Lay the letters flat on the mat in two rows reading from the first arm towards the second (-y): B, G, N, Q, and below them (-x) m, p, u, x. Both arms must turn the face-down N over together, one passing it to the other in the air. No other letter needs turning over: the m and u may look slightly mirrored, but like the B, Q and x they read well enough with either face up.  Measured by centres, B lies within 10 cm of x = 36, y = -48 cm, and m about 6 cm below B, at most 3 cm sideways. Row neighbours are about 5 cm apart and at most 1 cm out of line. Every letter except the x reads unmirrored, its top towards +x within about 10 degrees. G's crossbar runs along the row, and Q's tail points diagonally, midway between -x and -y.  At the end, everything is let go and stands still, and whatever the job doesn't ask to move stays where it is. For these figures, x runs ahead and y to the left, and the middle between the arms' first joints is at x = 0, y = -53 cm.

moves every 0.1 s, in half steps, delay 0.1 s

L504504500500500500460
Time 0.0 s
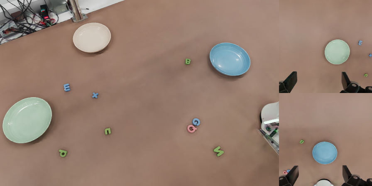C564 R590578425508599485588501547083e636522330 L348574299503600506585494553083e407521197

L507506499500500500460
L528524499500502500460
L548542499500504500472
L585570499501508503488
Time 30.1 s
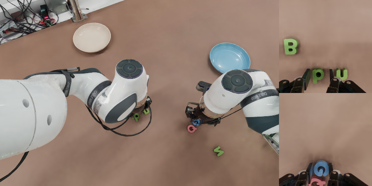C564 R560687306500600499594499466031e619524311 L497685313502600501587498549037e433547241

R485434506500482500490 L473442499498490503500
R476422514503466499490 L453434502496482503500
R452430524503440499490 L415438513495462502500
R432442528502418501490 L382450519495446502500
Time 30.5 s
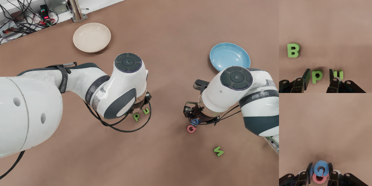C564 R556680306500600500598500480031e622522310 L494679317501600502584498554037e432546240

R412462531501398498490 L352466528495432502514
R397478537499386497490 L336480528493422501514
R387492538498378495490 L332486526493418501513
R380504539499374493490 L336488528494416499500
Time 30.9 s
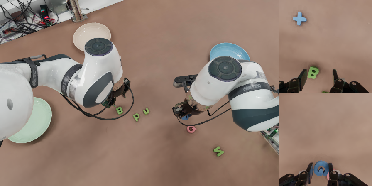C564 R539674311497600501591502541031e619524312 L467677328500600501557499582051e425543239

R376512539499372493490 L342488529497416498500
R375514536499372493490 L347488532497416498500
R373512530499370493490 L351494538497416496500
R373510528498370495490 L354500545497416496500
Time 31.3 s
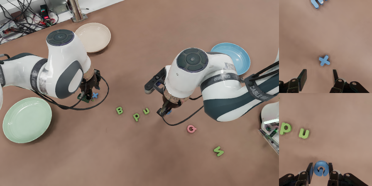C564 R521676317498600502547499588031e608530318 L441677335499600501520500598051e419544240

R372512525497370494490 L358510550498418495500
R371516527497372494490 L365522553498420495500
R374524526497374494490 L391532547498432495500
R375528527496378495490 L413538541498442495500
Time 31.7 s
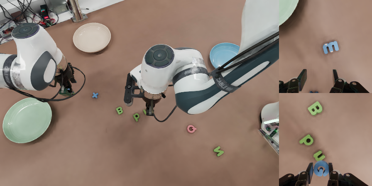C564 R503679321499600502484498599031e596539325 L419680343498600501484499599051e415547243

R393532521496396495490 L452532528498458495500
R408530518496412495490 L478524520498472495500
R437520511495440497490 L499512511498482495500
R459510505495460497490 L506502506498486495500
